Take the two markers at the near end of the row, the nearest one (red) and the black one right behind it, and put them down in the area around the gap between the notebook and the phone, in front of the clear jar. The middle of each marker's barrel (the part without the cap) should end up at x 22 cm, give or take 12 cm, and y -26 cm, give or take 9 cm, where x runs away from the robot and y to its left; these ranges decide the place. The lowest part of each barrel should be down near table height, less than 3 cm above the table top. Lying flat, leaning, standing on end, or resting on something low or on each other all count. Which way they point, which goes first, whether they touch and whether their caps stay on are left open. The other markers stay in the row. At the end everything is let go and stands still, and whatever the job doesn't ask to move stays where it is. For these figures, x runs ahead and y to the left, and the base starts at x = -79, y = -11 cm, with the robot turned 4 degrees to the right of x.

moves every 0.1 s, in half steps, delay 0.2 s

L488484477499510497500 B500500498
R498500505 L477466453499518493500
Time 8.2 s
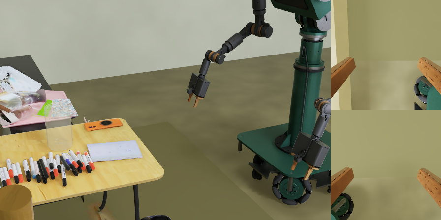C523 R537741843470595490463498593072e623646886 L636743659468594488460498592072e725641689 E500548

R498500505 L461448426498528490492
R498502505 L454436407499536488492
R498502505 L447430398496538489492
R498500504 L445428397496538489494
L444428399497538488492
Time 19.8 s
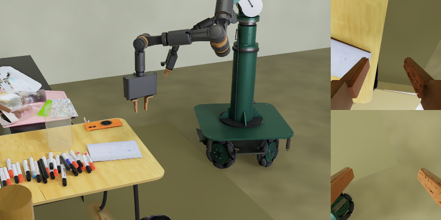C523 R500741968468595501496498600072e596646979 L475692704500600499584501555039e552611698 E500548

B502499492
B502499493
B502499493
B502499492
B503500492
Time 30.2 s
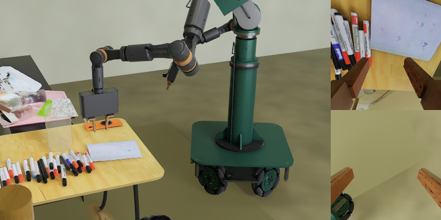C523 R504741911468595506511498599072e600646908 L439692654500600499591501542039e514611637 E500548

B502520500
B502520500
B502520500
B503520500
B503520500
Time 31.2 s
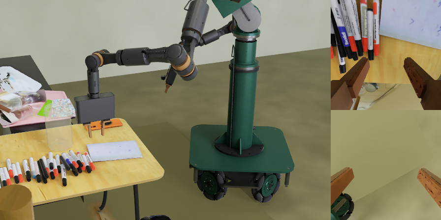C523 R501741899468595506511498599072e598646896 L437692642500600499591501542039e512611625 E500548

B502520500
B502520500
B502520500
B503520500
B503520500
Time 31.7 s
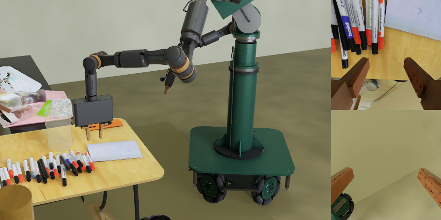C523 R500741893468595506511498599072e597646889 L436692636500600499591501542039e511611618 E500548

B503520500
B503520500
B503520500
B503520500
B503520500
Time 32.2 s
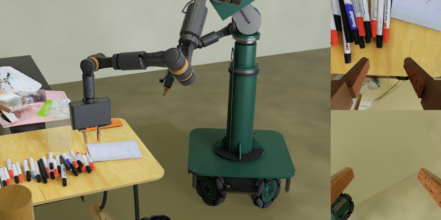C523 R499741886468595506511498599072e595646883 L434692630500600499591501542039e510611612 E500548

B502520500
B502520500
B502515500
B502510500
B501506500
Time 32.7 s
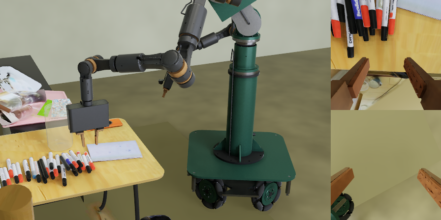C523 R498741880468595506511498599072e594646878 L433692624500600499591501542039e509611606 E500548

hold
hold
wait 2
L499520510498504498500
L497540518498506498500
L498552522500506500500
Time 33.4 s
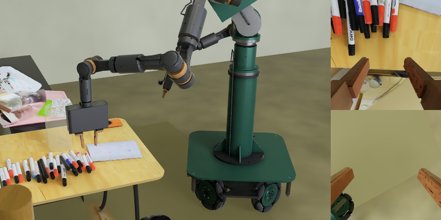C523 R498741879468595506511498599072e594646876 L433693622500600499591501541039e508611605 E500548

L498560524500506500500
L499558520
L499554514
L499546510
L499538508
